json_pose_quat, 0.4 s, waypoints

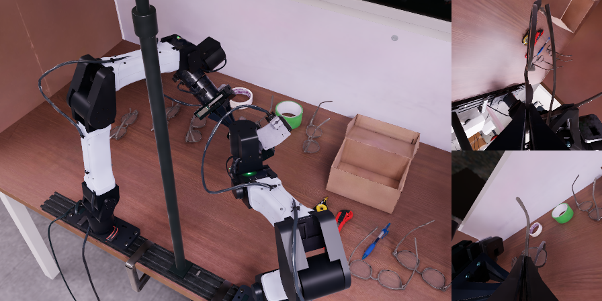R 307 -32 272, 93 31 -20, 8 -68 -72, 4. L 307 32 245, -6 -77 -64, 46 -59 66, 3. Camera -430 -374 1021, 60 35 -72, 50 -87 0
{"right": {"position": [0.307, -0.032, 0.272], "rotation": [0.347, -0.749, 0.194, -0.530], "gripper": 0.004}, "left": {"position": [0.307, 0.032, 0.245], "rotation": [0.406, 0.882, 0.204, -0.126], "gripper": 0.003}}

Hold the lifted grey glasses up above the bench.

{"right": {"position": [0.309, -0.036, 0.274], "rotation": [0.270, -0.726, 0.149, -0.615], "gripper": 0.000}, "left": {"position": [0.321, 0.024, 0.244], "rotation": [0.389, 0.844, 0.313, -0.196], "gripper": 0.000}}
